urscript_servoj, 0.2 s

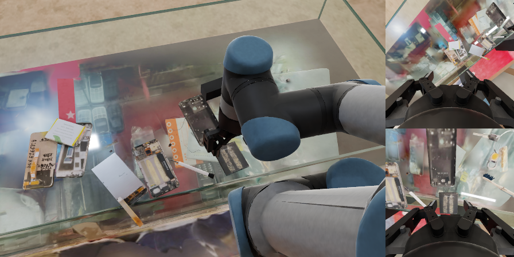R joints -182 -111 157 -136 -90 -13, 223 -174 37, 0 0 -100, 18 -98 0, 72. L joints -204 -117 116 -88 -90 18, 329 299 309, -1 1 -100, -67 -74 0, 85. Camera -125 1 701, 53 -13 -84, -24 -97 0
servoj([-3.1763, -1.9387, 2.7438, -2.3714, -1.5699, -0.2228]) # right
rq_move(39) # right
servoj([-3.5621, -2.0345, 2.0173, -1.5433, -1.5707, 0.3096]) # left
rq_move(0) # left

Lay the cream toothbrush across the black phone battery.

servoj([-3.3475, -2.0229, 2.7060, -2.2561, -1.5716, -0.5991]) # right
rq_move(90) # right
